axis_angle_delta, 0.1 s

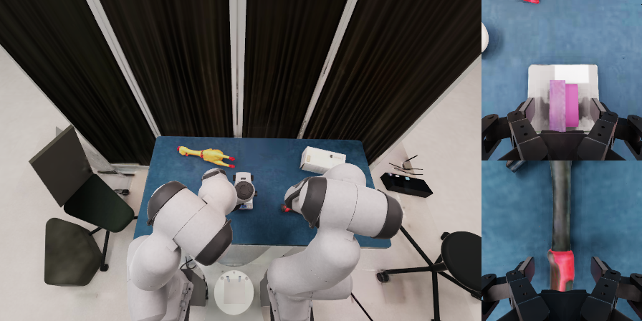R 324 -373 30, -1 1 -100, -98 19 1, 68. L 405 -50 49, 35 0 -94, -1 -100 0, 68. Camera -82 -25 1197, 51 -1 -86, 0 -100 2

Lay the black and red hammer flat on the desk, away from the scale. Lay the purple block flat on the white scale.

right position: 0.1 -0.1 4.0; rotation: -0.83 -0.40 -0.40 0.3; gripper: 6.8
left position: -1.5 0.0 3.8; rotation: -0.62 0.72 0.31 0.4; gripper: 6.8
